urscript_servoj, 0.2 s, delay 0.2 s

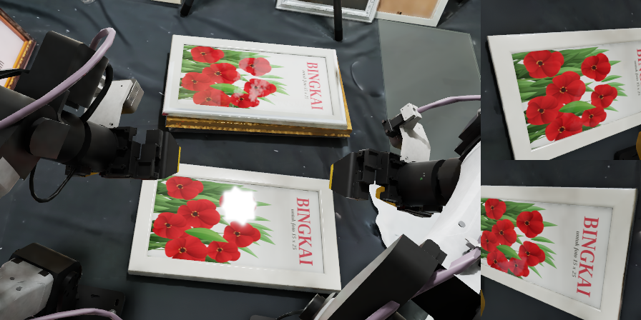R joints -33 73 65 -85 -35 -42, 204 -220 188, 28 50 -82, 20 -86 -46, 94. L joints -14 48 52 -65 18 -20, 178 104 190, 37 -40 -84, -5 -91 41, 94. Camera -116 -25 730, 52 -2 -86, 14 -98 11
servoj([-0.5822, 1.2700, 1.1265, -1.4811, -0.6072, -0.7252]) # right
rq_move(0) # right
servoj([-0.2374, 0.8425, 0.9081, -1.1415, 0.3148, -0.3463]) # left
rq_move(0) # left

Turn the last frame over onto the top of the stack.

servoj([-0.6429, 1.2137, 1.1141, -1.5504, -0.5863, -0.8423]) # right
servoj([-0.2947, 0.7692, 0.9033, -1.1917, 0.3075, -0.3699]) # left
